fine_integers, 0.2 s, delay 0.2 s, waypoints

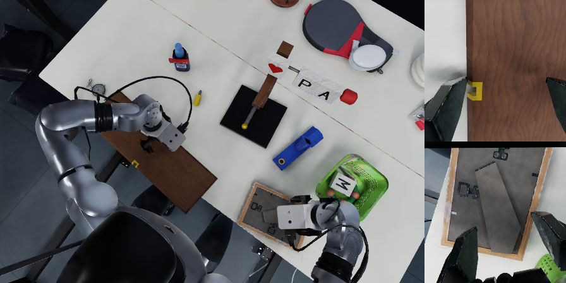R 245 -214 74, -18 25 -95, 78 63 2, 57. L 198 183 20, -18 -16 -97, -98 2 17, 70. Camera 137 -44 833, 18 13 -98, 59 -81 0
24469,-21417,7353,-12238,-25819,-2238,5697,19789,18323,1971,20434,-20567,-118,6991

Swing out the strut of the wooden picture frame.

24089,-21718,6995,-12328,-25582,-2008,5826,19808,18314,1977,20356,-20449,-195,7006
